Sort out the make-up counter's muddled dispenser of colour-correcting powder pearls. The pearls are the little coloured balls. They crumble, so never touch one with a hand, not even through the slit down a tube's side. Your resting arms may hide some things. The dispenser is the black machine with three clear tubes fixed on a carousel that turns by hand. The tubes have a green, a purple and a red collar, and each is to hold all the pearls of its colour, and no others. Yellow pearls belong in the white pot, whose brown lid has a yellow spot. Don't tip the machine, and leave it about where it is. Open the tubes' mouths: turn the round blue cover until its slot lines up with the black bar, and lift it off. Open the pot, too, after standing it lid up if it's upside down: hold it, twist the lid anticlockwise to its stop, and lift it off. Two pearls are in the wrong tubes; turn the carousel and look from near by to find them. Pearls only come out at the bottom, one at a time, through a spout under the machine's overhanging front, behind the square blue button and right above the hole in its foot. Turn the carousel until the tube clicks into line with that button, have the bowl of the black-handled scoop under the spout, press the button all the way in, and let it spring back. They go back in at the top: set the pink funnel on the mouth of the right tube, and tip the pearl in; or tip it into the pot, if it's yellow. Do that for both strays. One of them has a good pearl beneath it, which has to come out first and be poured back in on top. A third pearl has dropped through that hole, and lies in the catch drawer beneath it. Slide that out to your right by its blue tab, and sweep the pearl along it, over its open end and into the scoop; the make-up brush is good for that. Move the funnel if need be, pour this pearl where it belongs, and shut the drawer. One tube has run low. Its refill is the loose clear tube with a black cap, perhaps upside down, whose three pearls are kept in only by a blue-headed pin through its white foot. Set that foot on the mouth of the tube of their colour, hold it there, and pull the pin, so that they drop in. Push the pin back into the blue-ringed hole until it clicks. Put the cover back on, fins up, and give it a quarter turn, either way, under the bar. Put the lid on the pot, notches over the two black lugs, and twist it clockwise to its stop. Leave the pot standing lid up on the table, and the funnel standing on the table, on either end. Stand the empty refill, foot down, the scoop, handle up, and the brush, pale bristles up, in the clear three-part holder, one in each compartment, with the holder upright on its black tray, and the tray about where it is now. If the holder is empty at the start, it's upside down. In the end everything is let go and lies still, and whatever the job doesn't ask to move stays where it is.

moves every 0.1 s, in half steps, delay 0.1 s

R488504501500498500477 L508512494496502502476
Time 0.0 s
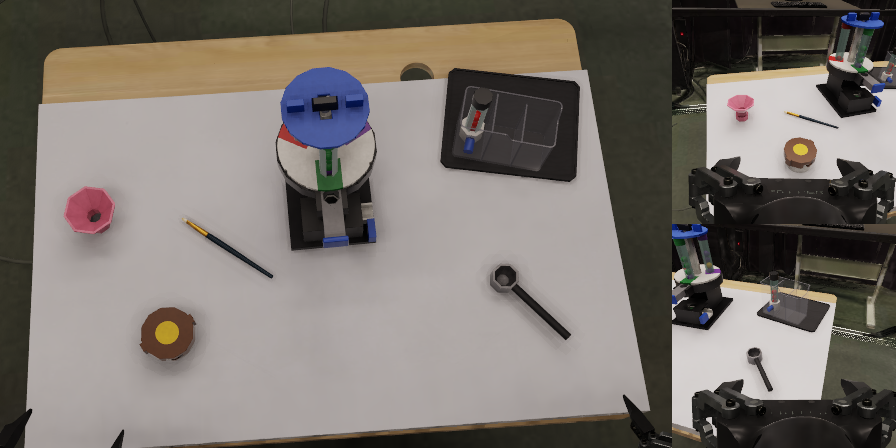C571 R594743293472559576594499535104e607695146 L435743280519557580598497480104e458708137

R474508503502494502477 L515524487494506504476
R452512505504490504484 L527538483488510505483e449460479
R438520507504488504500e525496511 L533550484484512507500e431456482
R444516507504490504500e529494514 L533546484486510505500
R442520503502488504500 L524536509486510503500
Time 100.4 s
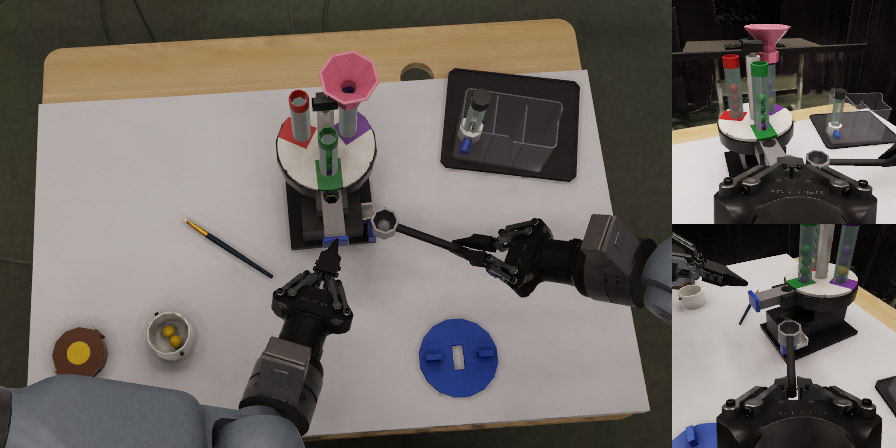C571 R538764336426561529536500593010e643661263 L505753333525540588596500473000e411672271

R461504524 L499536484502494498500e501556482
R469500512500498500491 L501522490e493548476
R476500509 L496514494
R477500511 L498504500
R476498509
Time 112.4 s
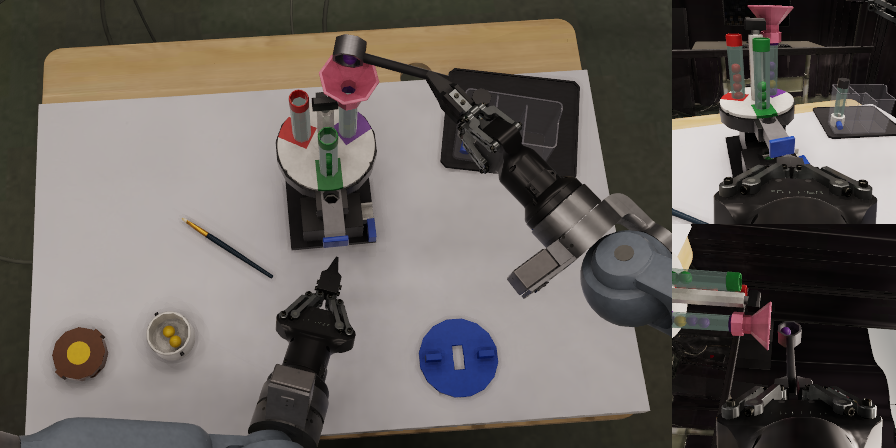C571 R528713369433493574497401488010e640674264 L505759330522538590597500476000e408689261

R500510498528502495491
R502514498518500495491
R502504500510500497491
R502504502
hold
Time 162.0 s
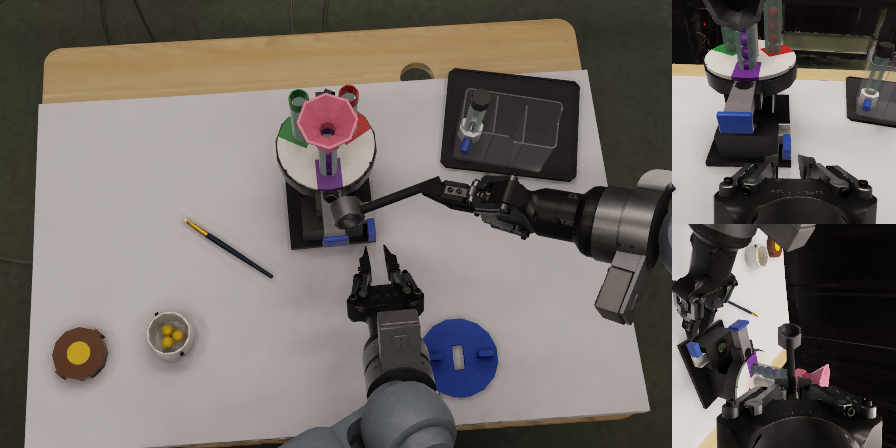C571 R526723339416544532455411505010e648676248 L517774338492557582599500510022e447737228

L496522534
L503514522
L515504511
L518500505
L522498503
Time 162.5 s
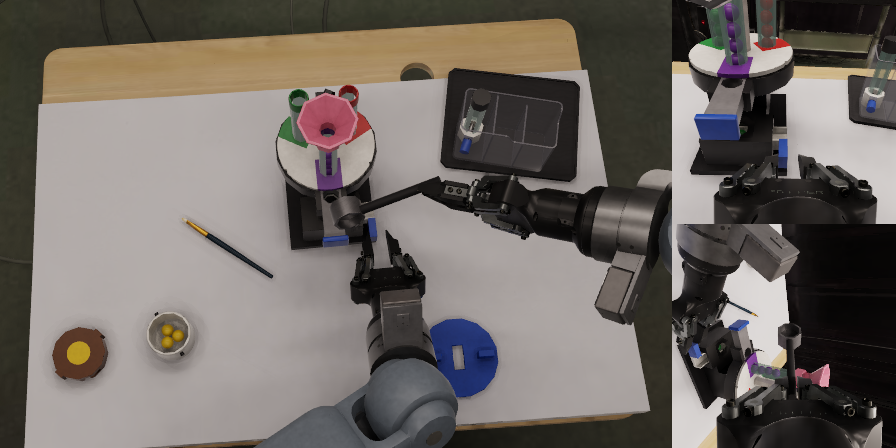C571 R526723339416544532455411505010e648676248 L518778344491557581599500511022e450736231

L526498503
L530498504
L532498504e521496523
L532498504e519494525
L532498506
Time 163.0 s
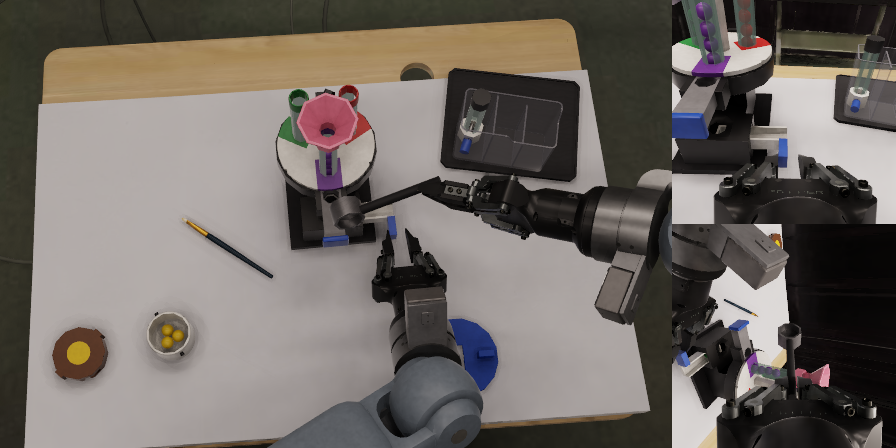C571 R526723339416544532455411505010e648676248 L525778345491557581599500511022e455736234

L530500506
L526500503
L518500503
L516498503
L514498503e505492520
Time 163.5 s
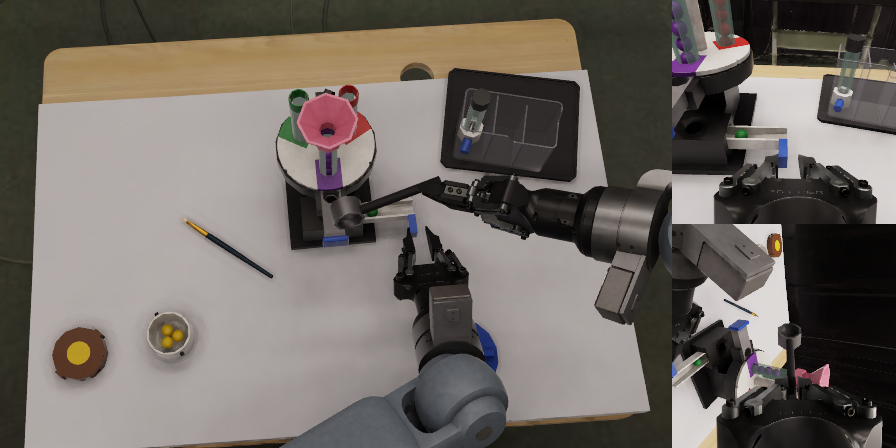C571 R526723339416544532455411505010e648676248 L531778346492557581599500511022e460736237

L514498503e503492522
L510498503
L510498501
L512498501
L510498501
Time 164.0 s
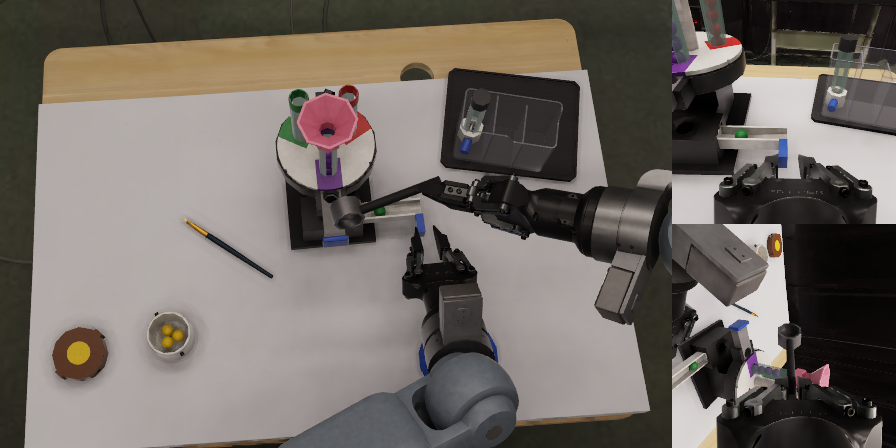C571 R526723339416544532455411505010e648676248 L534778346491557581599500511022e462735240

L506498500
Le497494512
Le497494512
hold
hold
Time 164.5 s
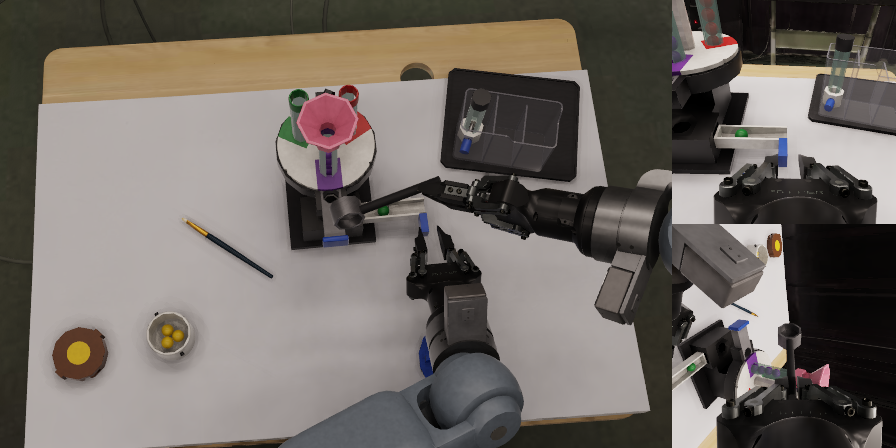C571 R526723339416544532455411505010e648676248 L535778346491557581599500511023e462734241

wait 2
L494494496
L486492491
L490478467
L497466446
L491456443500508498540
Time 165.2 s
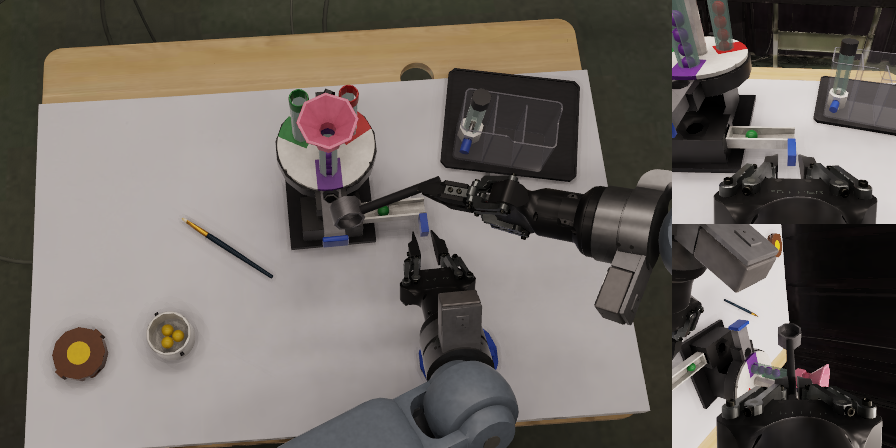C571 R526723339416544532455411505010e648676248 L533775342491557582599500511023e458735239

L472454452502514498540
L466460462502512498540
L474456461502514498525e442500459
L466454458502518498513e432496452
L456456458502518498505
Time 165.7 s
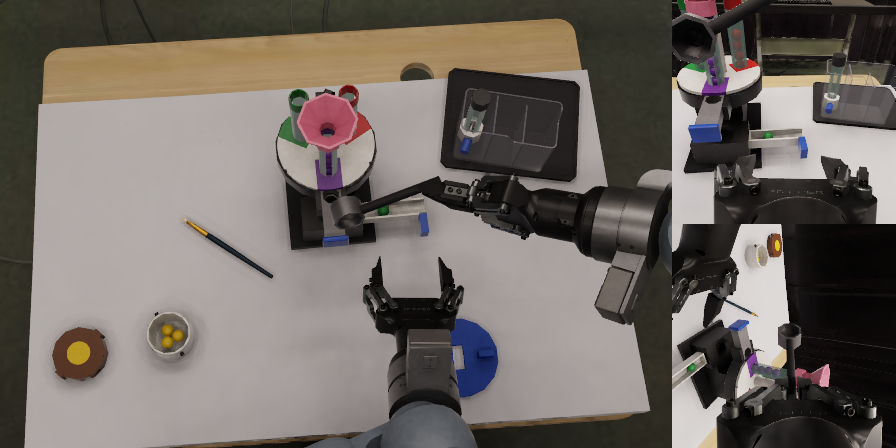C571 R526723339416544532455411505010e648676248 L526764331501556583600500499075e444734232

L475470477500510498500
L479468475500510498500
L468460466502514498500
Re502488502 L454454462504516498500
Re502488502 L477470475502510498500
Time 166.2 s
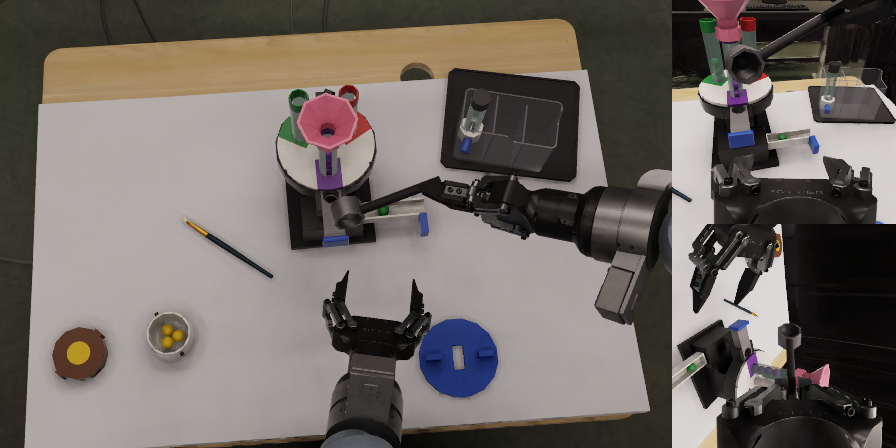C571 R526723339416544532456411505010e648676248 L517755323512555583599499486077e426729225

L477470475502510500500
L468462464502514500500
L454454462502516500500
L477470475500510498500
L475470477502510498500
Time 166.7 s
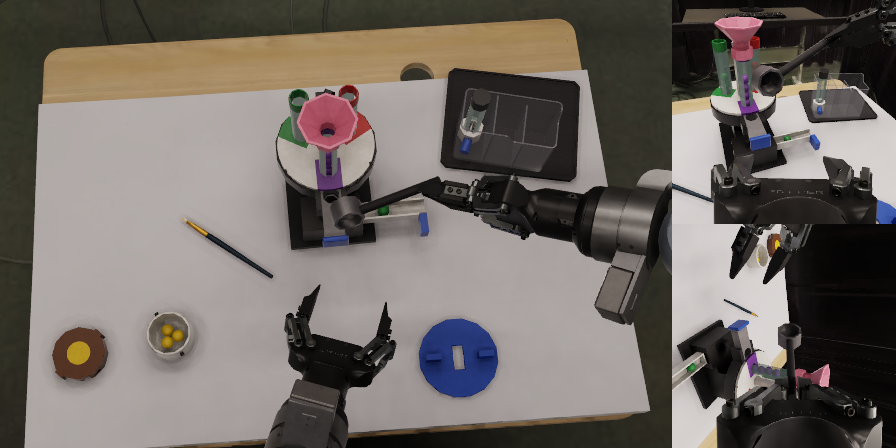C571 R526723339416544532455411505010e649675248 L509747316522554582597499475077e408718219

L468464464502516498500e425424480
L454454462502516500500e415402471
L477468477502510500500
L478462497504512500500
L472450503504522498500
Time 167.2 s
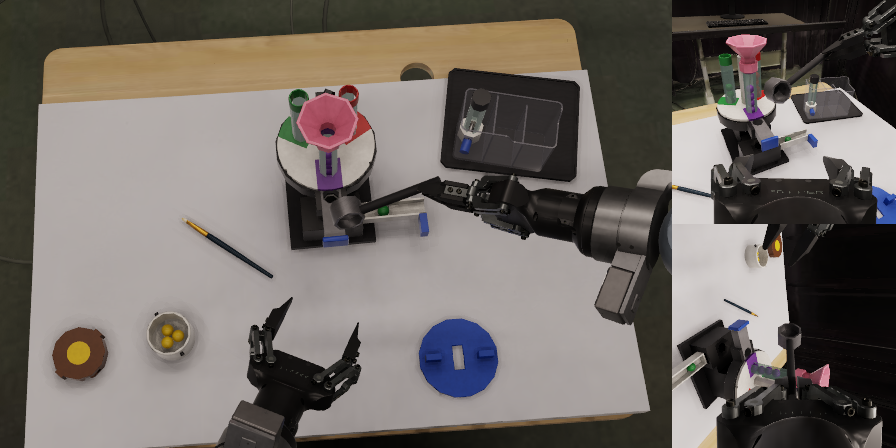C571 R526723339416544532455411505010e649675248 L502739309532553579593499463077e394702215

R501500488 L474446535504518500500
R501500478 L491460558500510502500
R500502470 L496466568500508502500
R500502454 L496466570496500504500
R503502440 L494468572492490506500
